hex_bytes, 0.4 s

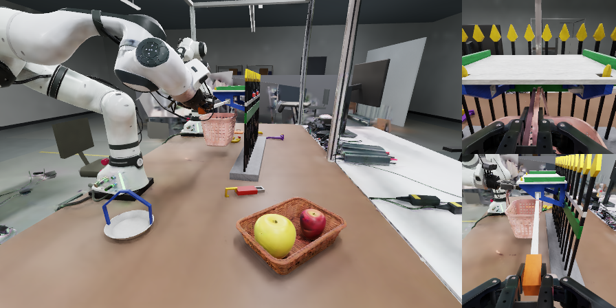R -105 98 814, 18 46 87, 98 -3 -19, 25. L -101 93 1375, 96 20 -20, -20 -2 -98, 16. Camera 454, 0 32 95, 100 0 0

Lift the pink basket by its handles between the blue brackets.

800800800800800800FF083B804935800800800FFE
